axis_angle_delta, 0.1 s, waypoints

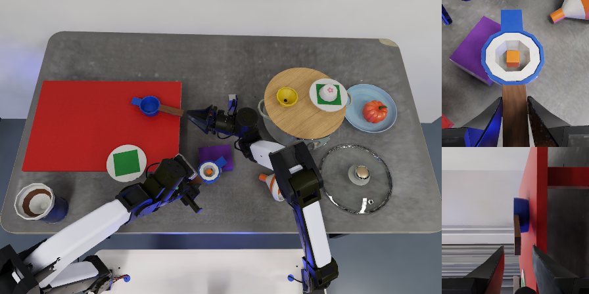R 467 60 122, 29 96 0, -1 0 -100, 25. L 249 42 132, 39 -49 -78, -78 -63 0, 22. Camera -1 -3 993, 38 -3 -92, -1 -100 3

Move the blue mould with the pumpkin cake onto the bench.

right position: 0.0 0.0 0.0; rotation: -0.43 0.26 0.87 0.4; gripper: 2.5
left position: 0.6 1.2 1.6; rotation: -0.11 -0.08 0.99 7.5; gripper: 1.0
